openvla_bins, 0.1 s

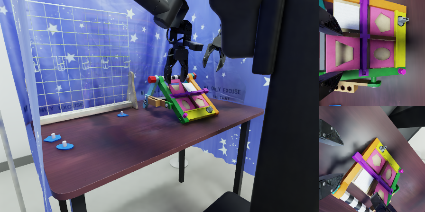R 262 -198 937, -33 94 0, -94 -33 8, 60. L 75 -112 858, -7 92 38, -83 16 -53, 76. Camera 281, -1 -96 -27

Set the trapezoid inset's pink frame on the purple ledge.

128 128 128 128 128 128 143 128 128 128 128 128 128 80
